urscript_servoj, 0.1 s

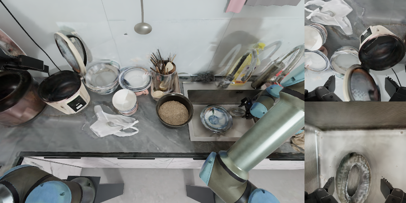R joints 47 -46 110 -159 -86 -132, 528 -633 47, 9 0 -100, -100 0 -9, 82. L joints 72 -127 111 -105 -83 -16, 378 407 620, 51 -2 -86, 0 100 -3, 87. Camera 68 -4 943, 51 3 -86, 3 -100 -2
servoj([0.8227, -0.7970, 1.9264, -2.7721, -1.5081, -2.3087]) # right
rq_move(16) # right
servoj([1.2548, -2.2111, 1.9383, -1.8275, -1.4400, -0.2707]) # left
rq_move(1) # left

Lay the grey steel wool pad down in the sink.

servoj([0.8034, -0.9535, 2.0604, -2.7509, -1.5064, -2.3271]) # right
